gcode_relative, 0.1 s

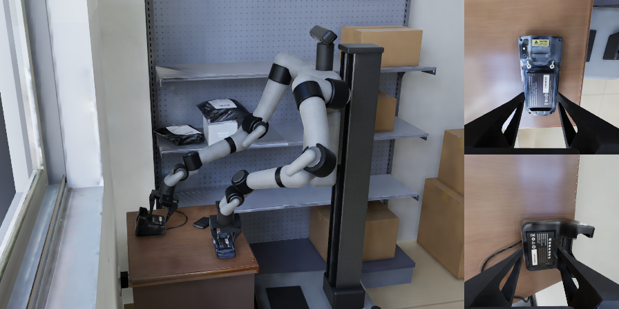R 581 -18 52, 32 18 -93, 94 2 33, 59. L 349 164 42, 0 -20 -98, -100 -5 1, 55. Camera 494 1736 935, -10 -93 -34, -99 11 0

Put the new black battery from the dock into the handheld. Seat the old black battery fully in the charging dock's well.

T1 G91 G1 X1.2 Y-0.1 Z-2.5 A0.0 B0.0 C0.0 S59.9
T2 G91 G1 X-0.2 Y0.3 Z-2.2 A0.0 B0.0 C0.0 S54.6
